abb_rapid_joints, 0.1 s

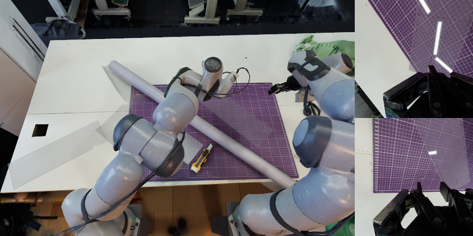R joints -17 12 -7 -116 33 129 -58, 580 -481 192, 23 32 -92, -25 93 26, 42. L joints -48 44 14 -82 -8 148 -88, 663 -179 132, 35 -17 -92, -75 55 -38, 0. Camera 8 32 1056, 45 -1 -89, -3 -100 0
T_ROB_R: MoveAbsJ [-16.9,12.4,-7.5,-116.4,32.9,129.4,-58.0], vmax, fine, tool0;
T_ROB_R: g_MoveTo 41.6;
T_ROB_L: MoveAbsJ [-47.8,44.2,14.3,-82.5,-7.8,147.7,-88.2], vmax, fine, tool0;
T_ROB_L: g_MoveTo 0.2;

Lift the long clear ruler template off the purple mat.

T_ROB_R: MoveAbsJ [-19.7,9.5,-8.8,-122.8,41.2,125.8,-53.7], vmax, fine, tool0;
T_ROB_R: g_MoveTo 42.2;
T_ROB_L: MoveAbsJ [-52.5,49.5,22.3,-85.2,-5.3,163.2,-97.7], vmax, fine, tool0;
T_ROB_L: g_MoveTo 0.0;
